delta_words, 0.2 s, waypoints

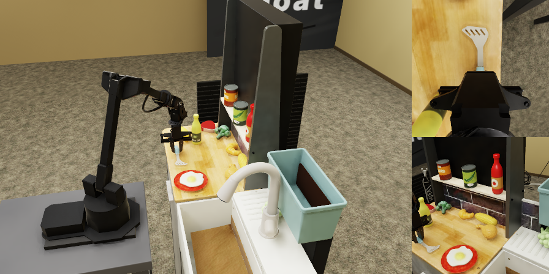R -100 643 972, -1 100 -1, -99 -1 -16, 16. Camera 661, 0 53 85, 100 1 0

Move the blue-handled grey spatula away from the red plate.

R left 1 up 38 away 2 tipaway 1 close 15
